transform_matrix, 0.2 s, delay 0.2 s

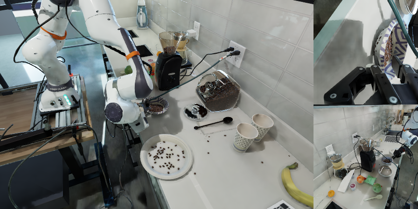R 398 -320 51, 55 55 -63, 46 44 77, 29. Camera 176 -988 686, 29 71 -64, 93 -38 0
matrix: -0.698 0.460 0.549 0.398 0.716 0.436 0.546 -0.320 0.012 0.774 -0.633 0.051; gripper: 0.029

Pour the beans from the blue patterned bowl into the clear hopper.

matrix: -0.693 0.476 0.541 0.409 0.721 0.453 0.525 -0.313 0.005 0.754 -0.657 0.033
